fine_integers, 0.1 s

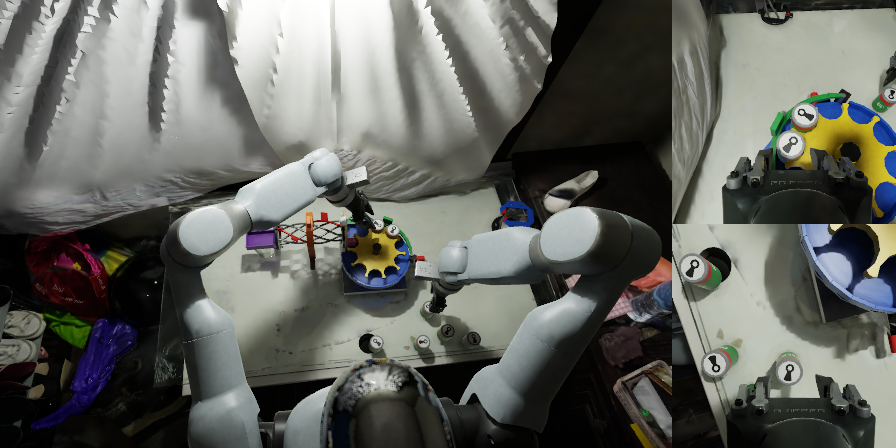R 328 -252 99, 1 1 -100, 97 -25 1, 53. L 553 -101 203, 0 -49 -87, -100 0 0, 46. Camera 14 46 1230, 46 -3 -89, -8 -100 0
32797,-25218,9884,-24809,-19220,-210,5288,55283,-10052,20270,19285,-19345,5038,4555

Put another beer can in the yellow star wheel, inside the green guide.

32284,-25416,9406,-24783,-19263,-109,5318,55294,-10026,20247,19297,-19347,5028,4482
